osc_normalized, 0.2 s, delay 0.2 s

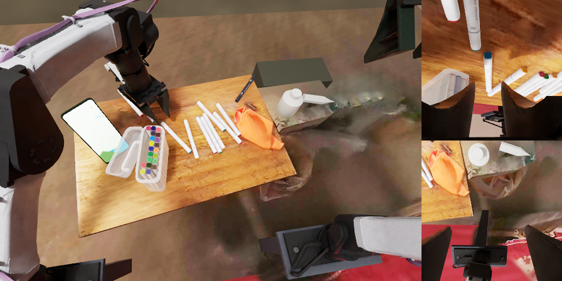R 274 -347 315, 51 2 -86, 3 -100 0, 87. L 361 57 48, -16 -13 -98, 59 -81 2, 31. Camera 47 -9 549, 41 -10 -91, -14 -99 5

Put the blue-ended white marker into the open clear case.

[0.000, 0.000, 0.000, 0.000, 0.000, 0.000, -1.00, -0.006, -0.015, -0.027, 0.011, 0.007, -0.024, 0.30]
